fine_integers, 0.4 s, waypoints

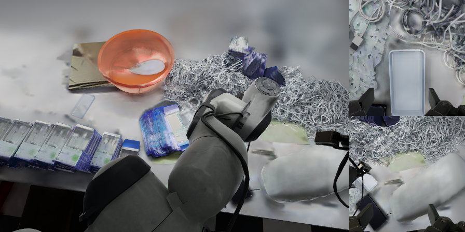R 399 -360 345, 33 -6 -94, -17 -98 0, 88. L 519 -164 58, 0 2 -100, 56 -83 -1, 87. Camera 152 30 898, 46 6 -89, 12 -99 0
39944,-36048,34533,30579,-2674,5304,8768,51920,-16372,5792,-29893,-9113,-103,8746

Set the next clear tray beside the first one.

39948,-36060,34538,30574,-2655,5284,8732,52120,-16752,4711,-29981,-9176,-41,8777
